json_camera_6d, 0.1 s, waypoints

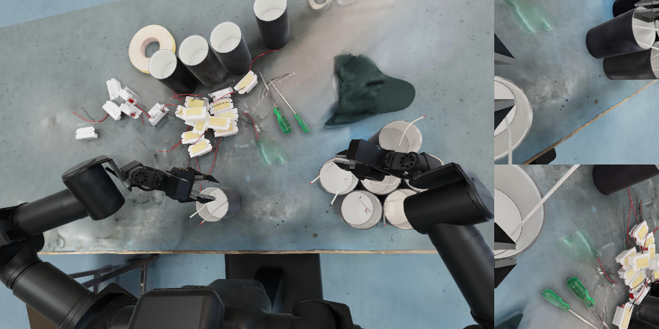R 260 -13 718, -44 -9 89, 28 -96 4, 10. L -100 73 737, 77 23 60, -27 96 -4, 36. Camera 909, -21 -10 -97
{"right": {"position": [0.260, -0.013, 0.718], "rotation": [-0.854, -0.264, -0.447, 0.277, -0.960, 0.038], "gripper": 0.010}, "left": {"position": [-0.100, 0.073, 0.737], "rotation": [0.584, 0.130, -0.801, -0.266, 0.963, -0.037], "gripper": 0.036}}

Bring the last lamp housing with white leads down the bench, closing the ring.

{"right": {"position": [0.261, -0.013, 0.718], "rotation": [-0.852, -0.275, -0.445, 0.291, -0.956, 0.034], "gripper": 0.000}, "left": {"position": [-0.102, 0.072, 0.738], "rotation": [0.580, 0.129, -0.804, -0.264, 0.964, -0.036], "gripper": 0.036}}
